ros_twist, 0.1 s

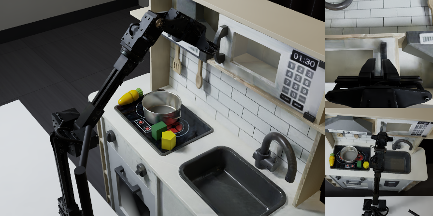R 356 -46 338, 82 -12 -56, 14 99 0, 13. Camera -164 -530 699, 50 62 -60, 78 -63 0

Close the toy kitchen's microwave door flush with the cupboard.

twist: {linear: {x: -0.098, y: 0.011, z: 0.070}, angular: {x: 0.03, y: -0.02, z: 0.04}}
gripper: {position: 0.053}
